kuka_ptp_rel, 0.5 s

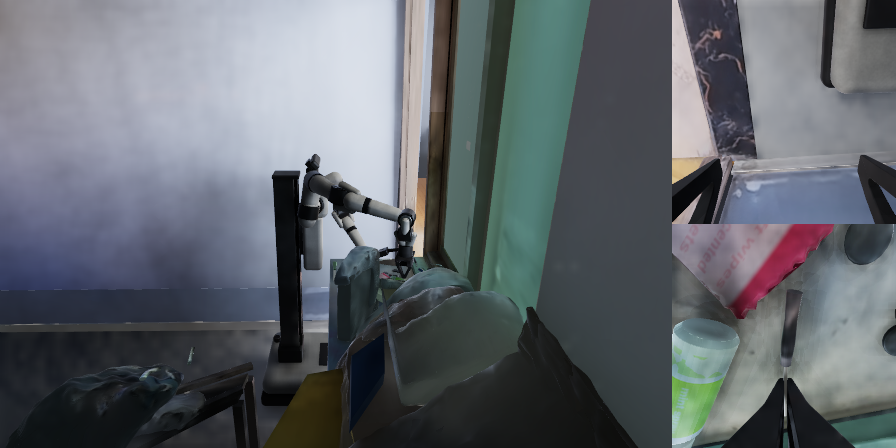R joints -82 61 -79 -55 -78 -77 -2, 418 -472 19, 0 -1 -100, 29 96 -1, 2. L joints -17 38 -65 -82 -24 35 -38, 348 175 -421, -1 -1 -100, -100 1 1, 89. Torso joints 534. Base. Camera 158 -2054 815, -1 94 -34, 100 1 0

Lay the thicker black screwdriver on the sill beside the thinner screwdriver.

R: PTP_REL {A1 -1.58, A2 -1.93, A3 2.49, A4 2.97, A5 -2.76, A6 -4.36, A7 1.50}
R: GRIP(0.0)
